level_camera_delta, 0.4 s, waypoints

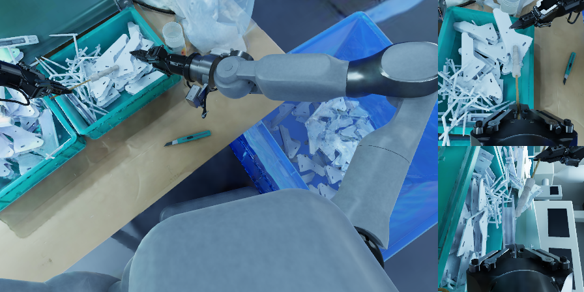R -229 707 426, -91 22 36, -22 -97 5, 2. L -367 673 302, 42 90 15, 66 -19 -72, 4. Camera 857, 0 97 24, 100 0 0

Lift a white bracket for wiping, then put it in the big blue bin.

R500500500500500500498 L488502486500500500496
